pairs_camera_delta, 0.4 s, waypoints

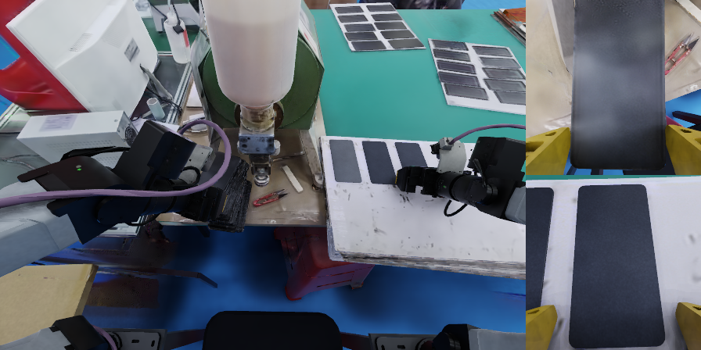R 413 7 585, 6 -15 99, 100 6 -6, 91. L -131 43 481, 21 8 97, 94 25 -23, 71. Camera 561, -1 -54 -84

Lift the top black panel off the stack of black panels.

R: position x=-9 y=-9 z=-33 rotation rx=+1.3 ry=-0.5 rz=-1.9 grip=+1 | L: position x=-1 y=-5 z=-11 rotation rx=+1.8 ry=+1.1 rz=-0.7 grip=-6
